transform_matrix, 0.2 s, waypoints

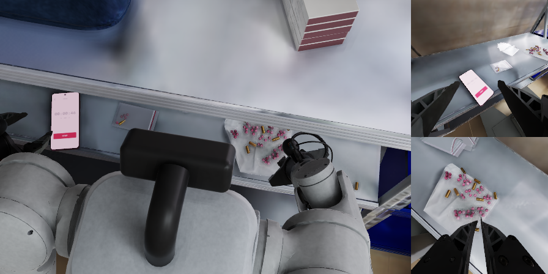R 323 -188 27, 48 22 -85, 61 -77 15, 12. L 254 399 139, 74 -33 -59, -41 -91 0, 82. Camera -87 -63 1232, 33 6 -94, 19 -98 0
right matrix: 0.627 0.614 0.479 0.323 0.594 -0.775 0.216 -0.188 0.504 0.150 -0.851 0.027; gripper: 0.012
left matrix: 0.540 -0.407 0.737 0.254 -0.238 -0.914 -0.329 0.399 0.807 0.002 -0.590 0.139; gripper: 0.082

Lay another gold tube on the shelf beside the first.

right matrix: 0.581 0.681 0.446 0.334 0.646 -0.719 0.257 -0.166 0.496 0.139 -0.857 0.030
